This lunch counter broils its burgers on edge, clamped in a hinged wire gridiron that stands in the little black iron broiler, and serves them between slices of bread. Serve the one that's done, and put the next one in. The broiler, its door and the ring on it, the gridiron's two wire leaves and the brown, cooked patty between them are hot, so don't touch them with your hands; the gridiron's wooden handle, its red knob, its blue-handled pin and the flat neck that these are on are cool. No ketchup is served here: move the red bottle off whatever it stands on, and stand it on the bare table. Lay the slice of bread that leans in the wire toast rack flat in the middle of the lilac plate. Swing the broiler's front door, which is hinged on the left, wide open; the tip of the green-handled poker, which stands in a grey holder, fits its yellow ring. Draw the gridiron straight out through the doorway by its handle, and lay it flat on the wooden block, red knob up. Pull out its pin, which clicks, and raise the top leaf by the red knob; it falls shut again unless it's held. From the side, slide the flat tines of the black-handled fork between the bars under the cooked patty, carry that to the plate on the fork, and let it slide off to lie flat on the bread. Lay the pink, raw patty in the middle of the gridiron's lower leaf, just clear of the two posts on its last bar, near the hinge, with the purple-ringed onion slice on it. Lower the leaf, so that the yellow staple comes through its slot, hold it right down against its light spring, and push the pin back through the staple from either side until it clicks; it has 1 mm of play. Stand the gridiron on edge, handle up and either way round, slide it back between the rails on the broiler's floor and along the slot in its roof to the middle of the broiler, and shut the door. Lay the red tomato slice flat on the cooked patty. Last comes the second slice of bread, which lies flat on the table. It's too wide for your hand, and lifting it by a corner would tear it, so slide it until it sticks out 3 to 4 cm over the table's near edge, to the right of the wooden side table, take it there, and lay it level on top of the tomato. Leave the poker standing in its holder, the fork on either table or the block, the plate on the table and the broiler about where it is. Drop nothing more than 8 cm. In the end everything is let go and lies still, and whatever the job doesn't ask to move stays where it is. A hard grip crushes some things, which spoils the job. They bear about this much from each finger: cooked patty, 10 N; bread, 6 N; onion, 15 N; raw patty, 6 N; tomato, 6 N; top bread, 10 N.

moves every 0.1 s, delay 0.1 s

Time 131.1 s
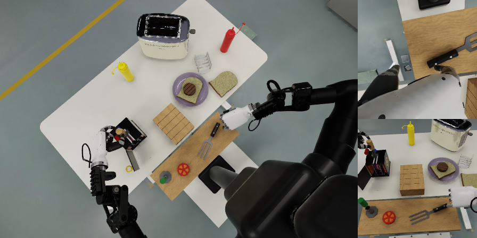C579 R562720289500600500417500444063e648647304 L440684273559554560429499570024e478655170

L497502505
L499502503
L500500500
L500500500
hold
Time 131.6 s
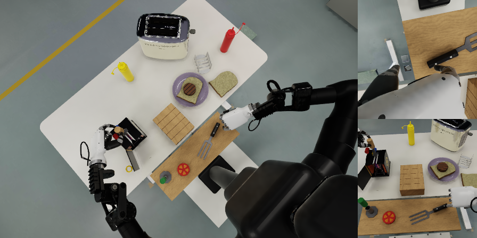C579 R562720289500600500417500444063e648647304 L438684274559554560429499570024e479655173

hold
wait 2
L500500500500500500522
L500500500500500500522
L500500500500500500517
L500500500500500500505
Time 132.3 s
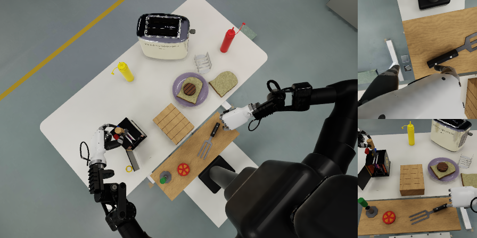C579 R562720289500600500417500444064e648647304 L438684274559554560429499570033e478655173

hold
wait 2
L491493492
L483485483
L489490464
L503500451501499499500
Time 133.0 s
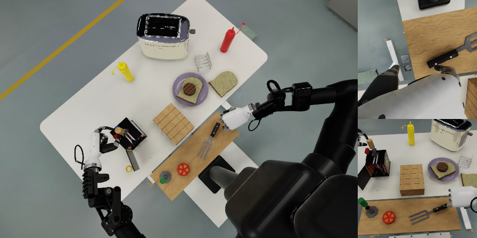C579 R562720289500600500417500444064e648647304 L435680269560553560429499571034e479653169

L519516444500499498506
L529525443500499498506
L538529445499500499507
L542529447498500499506
L544527449498500499506
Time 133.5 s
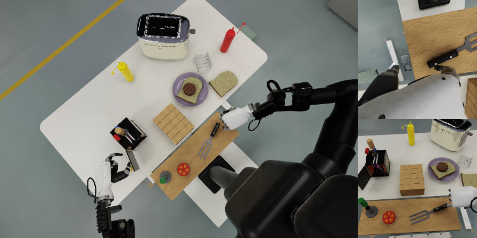C579 R562720289500600500417500444064e648647304 L448688243560551562428499570039e485648141

L544527448499500499505
L544528450
L543529451499501498500
L537525462499502498500
L530522472499502498500
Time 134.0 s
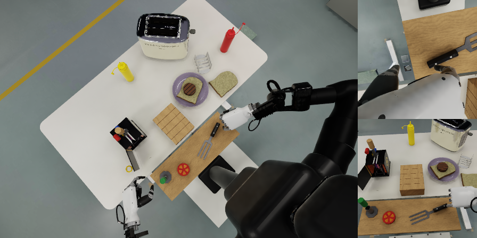C579 R562720289500600500417500444064e648647304 L470700219561550562429498571041e496633127

L516511486
L505505494
hold
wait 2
L505504504
L511508510
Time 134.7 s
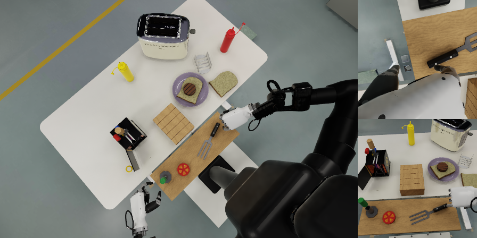C579 R562720289500600500417500444064e648647304 L475704214562550561430499572041e497631127

L514509512
L511507510
L508506508
L505503505
L505502504500501500500
